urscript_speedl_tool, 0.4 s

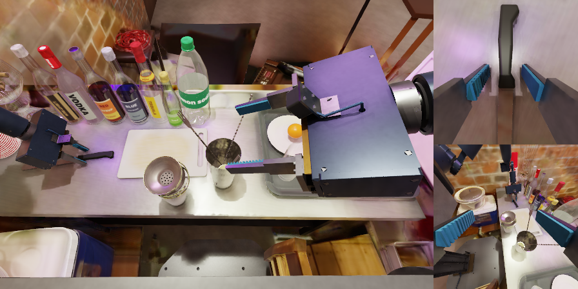R 31 231 161, -87 47 15, 17 0 99, 91. L -457 597 341, 37 93 7, 18 0 -98, 46. Base. Head 0 57. Camera 618, -1 84 54, 100 1 0

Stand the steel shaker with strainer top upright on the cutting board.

speedl(in_tool([0.000, 0.000, 0.000, 0.00, 0.00, 0.00]), a=5) # right
rq_move(0) # right
speedl(in_tool([0.047, 0.024, -0.128, 0.00, 0.00, 0.00]), a=5) # left
rq_move(24) # left
set_base([0.000, 0.000, 0.000])
set_head([0.00, 0.00])
